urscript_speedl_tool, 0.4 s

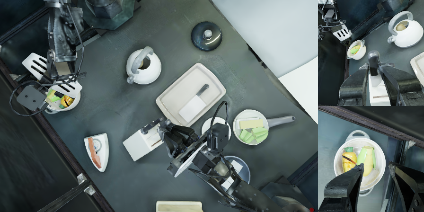R -331 649 138, -54 82 -20, -76 -37 54, 39. L 15 560 16, -70 27 66, 67 59 46, 12. Camera 766, 0 99 13, 100 0 0

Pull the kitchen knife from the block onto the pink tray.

speedl(in_tool([-0.052, 0.046, -0.112, 0.67, 0.24, 0.05]), a=5) # right
rq_move(89) # right
speedl(in_tool([0.060, 0.040, -0.050, -0.23, -0.41, 0.46]), a=5) # left
rq_move(255) # left
